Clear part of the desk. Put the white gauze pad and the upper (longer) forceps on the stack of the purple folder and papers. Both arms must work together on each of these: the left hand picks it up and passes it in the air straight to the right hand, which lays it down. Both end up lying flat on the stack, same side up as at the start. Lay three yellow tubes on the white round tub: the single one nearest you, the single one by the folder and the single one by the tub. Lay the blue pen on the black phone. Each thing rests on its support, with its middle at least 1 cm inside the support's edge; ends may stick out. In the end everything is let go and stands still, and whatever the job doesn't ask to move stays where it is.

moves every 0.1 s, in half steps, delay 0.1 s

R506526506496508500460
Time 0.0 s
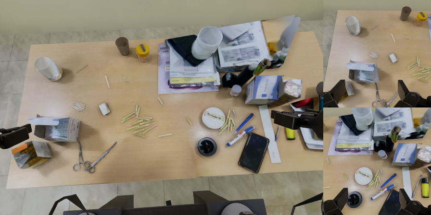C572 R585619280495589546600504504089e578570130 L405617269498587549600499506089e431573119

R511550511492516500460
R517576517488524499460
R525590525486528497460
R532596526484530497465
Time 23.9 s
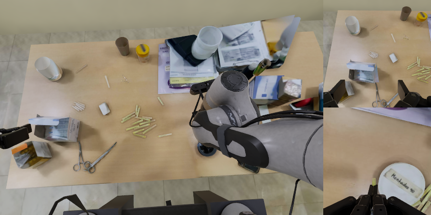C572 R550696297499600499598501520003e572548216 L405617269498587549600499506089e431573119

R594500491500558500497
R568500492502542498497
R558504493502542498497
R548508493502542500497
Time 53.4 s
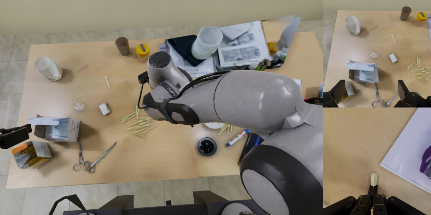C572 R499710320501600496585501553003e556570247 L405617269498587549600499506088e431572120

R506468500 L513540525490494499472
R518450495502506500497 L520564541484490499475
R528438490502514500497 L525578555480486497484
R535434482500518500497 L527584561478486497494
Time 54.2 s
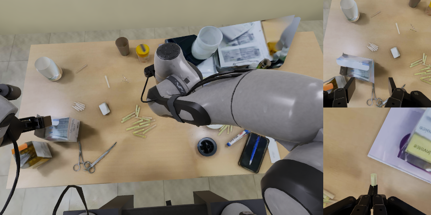C572 R508698319501600496592501540003e560563240 L410636278495594533599500515060e430556139

R587482451502540502497 L532580572478484493500
R590490453504540502497 L530582572478484493500
R590494455506540502497 L530584572478484493500
R588494457506540504497 L528584573479484491500
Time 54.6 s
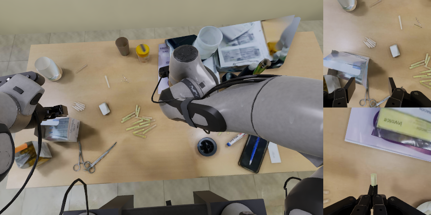C572 R521697314501600494597500523003e564557234 L414647286495598521598500522060e429548158

R588494457508540504497 L526584571479484491500
R588494459508540504497 L526584571479484491500
R588492459508540504497 L526584571479482491500
R586492459508540504497 L526584573479482491500
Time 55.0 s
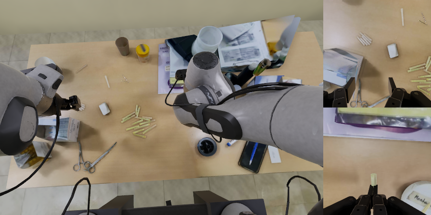C572 R534697309501600495600500505003e568554229 L418659294497599510596500529060e427544178

R584492461508540504497 L526586573479482491500
R582494463508540502497 L526586571479484491500
R580494463508540502497 L526586569477484491500
R566502470508540502497 L526586567477484489500
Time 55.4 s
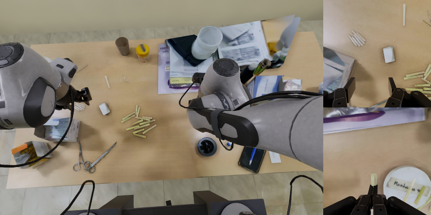C572 R547698304500600495599499487003e570551224 L422671302500600501594500535060e425545198

R553508475508540502497 L526584565477482489500
R543514480508540502497 L526584563477482489500
R525520487508536504497 L525588555477482487500
R516522493508530504497 L523588549477484487500
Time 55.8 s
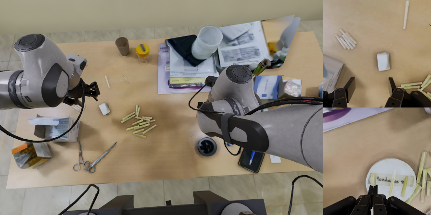C572 R554700300500600496595499470003e572550222 L425683310504599491591500542060e422551215

R508524498508524504497 L520584541479484487500
R504520502508518502497 L514562531483488491500
R500520504506512502497 L509552522486490493500
R500516504506508502497 L505542514490490493500
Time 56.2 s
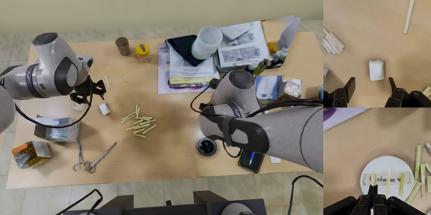C572 R555702299499600497593499462003e572551223 L427695314509598482588500547060e420558228

R500514506506506502497 L503536510490490495500
R500512506506506502497 L500532506492492494500
R500512506506506502497 L498526506492492494500
R500510506506506502497 L498522504494492494500
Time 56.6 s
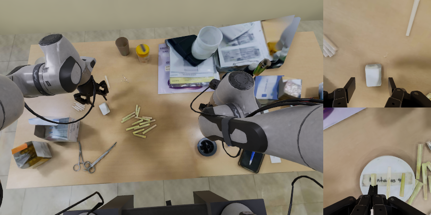C572 R555703299499600497592500462003e572551224 L428700315512597479587500549060e420562233

R500510506506504502497 L496514504496494496500
R502508506506504502497 L496514502496496498500
R502508506506504502497 L496514502
R502506506506504502497 L496516502
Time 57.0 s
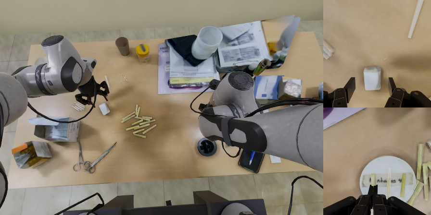C572 R555704299499600497592500461003e572551224 L428702315513597478587500550060e419564235

R502506504506504502497 L496514502
R500506504506504502497 L496510502
R500506504506504502497 L496506502
R502506504506504502497 L494502504
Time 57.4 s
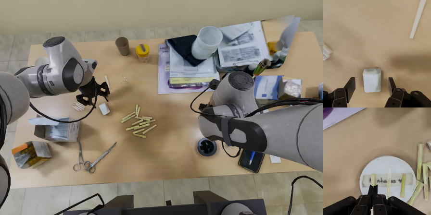C572 R555704300499600497592500461003e572551224 L429704315513596477587500550060e419565236

R502506504506504502497 L494502504
R502506504506504502497 L494502504
R502506504506504502497 L494502502
R502506504506504502497 L494502502
R500506502 L494502502
R498504500 L494502502
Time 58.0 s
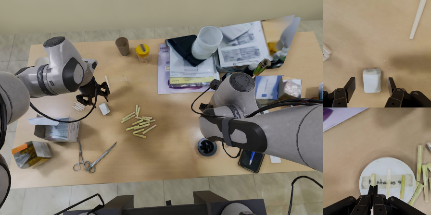C572 R556704300499600499592501460003e572551225 L429704315513596477587500550060e419565236

R496502500 L494502502
R494500502 L496502502
R496498502 L496500502
hold
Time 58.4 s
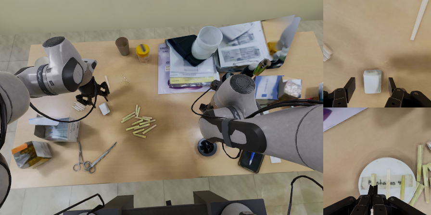C572 R556705300499600500592501460003e572551225 L428704315513596477586500550060e419565236

hold
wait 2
R498500500500500500514 L502504496
R498500500500500500514 L502510494
R498500500500500500513 L504514492
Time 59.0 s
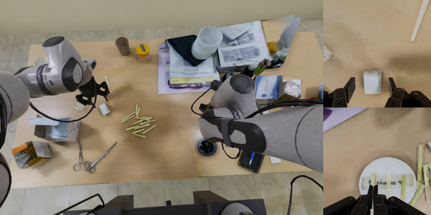C572 R556705300498600500592501460013e572551225 L428705315513596477586500551060e419565237

L503518490
L504518492
L504518492
L504520494
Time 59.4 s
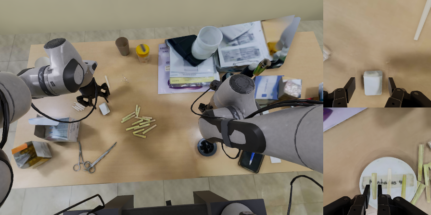C572 R555705300498600500592501460017e572551225 L428707314514596476586501551060e419566238

L504516494
L504518496
L504516496
L504516496
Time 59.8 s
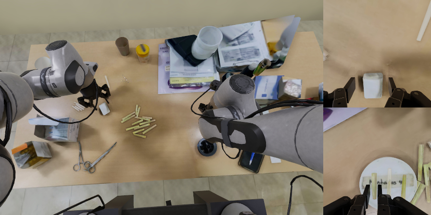C572 R555705300498600500592501460017e572551225 L428709314514596476586501551060e418567238

L504514496
L504514496
L502512498
L502512498
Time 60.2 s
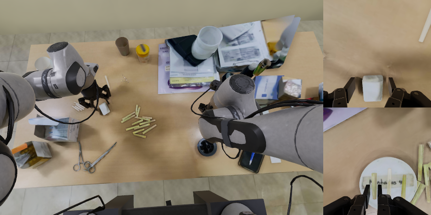C572 R555705300498600500592501460017e572551225 L428711314514596476586501551060e418568239

L502512498
L502512498
L502512498
L502512498
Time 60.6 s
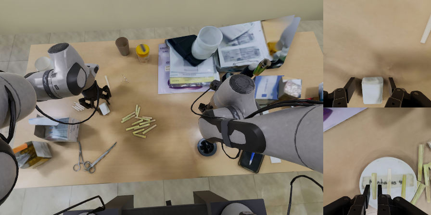C572 R555705300498600500592501460017e572551225 L428712314514596476586501551060e418568240

L500500500500500500500
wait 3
L502494500
L502488500
L502490500500500500460
L502490498500500500460
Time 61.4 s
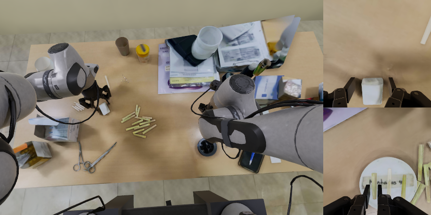C572 R555705300498600500592501460017e572551225 L428712314514596476586500552057e418568240

L502492496500500500460
L500494492498502500460
L499496490498502500462
L501498490498502500471
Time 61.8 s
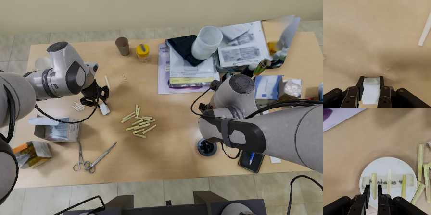C572 R555705300498600500592501460017e572551225 L428711315514596476585500552028e418568240

L502498492500502500472
L502498492500502500472
L502498492500502500472
L502498492
L502498492
L502498492
L502498492
R498486500 L502488492
R496472500 L502480492
R482454505498508500540 L504468494
R470440508496516502540 L506456498
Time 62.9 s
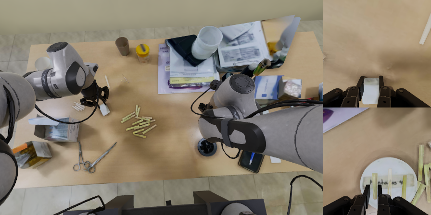C572 R555703301498600501591502459020e571551224 L428710314514596476585500552028e418567239

R449438513492530502540 L516450501500496500490
R433442516488540505531 L528452504500488500490
R421448518486546505522 L543458510500480500490
R415456519484548507513 L553466511500474502490
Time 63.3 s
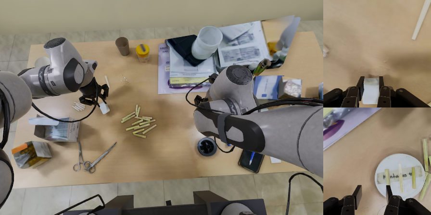C572 R546696304495600499582503443055e570550221 L431704315515596476584500555028e420565237

R415460521484548507500 L559470515500472502490
R415464523484548507500 L561472517500472502490
R415470525484548509500 L559472519500470502490
R415472527486550509500 L557472523502470502490
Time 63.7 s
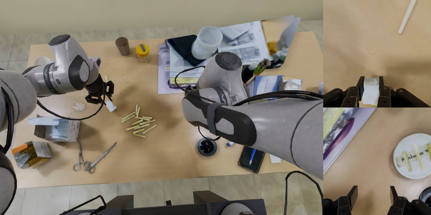C572 R534690308490599496565504424060e568550222 L439701316518596478576501565028e422564236

R413474527486550509500 L558470527502468500490
R413474527486550509500 L558472529504468500490
R413472527487548511500 L558472531504468502490
R413472527487548511500 L558474531504468502490
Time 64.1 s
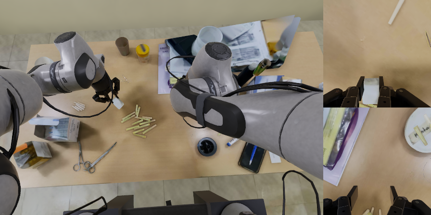C572 R521686312484599497543504410060e565552224 L448698318521596480566501575028e425563235

R413472527489548513500 L558474533504468502490
R413472527489550513500 L558474533504470502490
R411472527489550513500 L558474533504470502490
R411472529491550513500 L558474533504468502490
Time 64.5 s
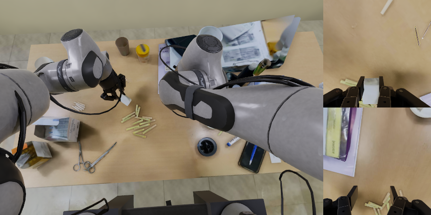C572 R508681316476597499518503402060e563553226 L456696321522596484555502584028e427563234

R410478531493550512500 L558472535504468502490
R414486531495546512500 L556474533504470500490
R435494526496534508500 L542478528504476500490
R443502521498530508500 L536482526504478500490
